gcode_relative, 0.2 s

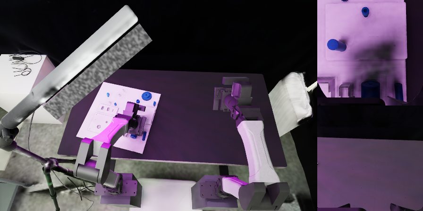R 343 -244 239, 75 2 -66, 2 -100 0, 73. L 275 184 31, 35 -9 -93, -25 -97 0, 57. Camera -105 27 998, 50 3 -87, 3 -100 -2

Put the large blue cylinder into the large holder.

T2 G91 G1 X0.1 Y-0.8 Z0.0 A0.0 B0.0 C0.0 S57.7
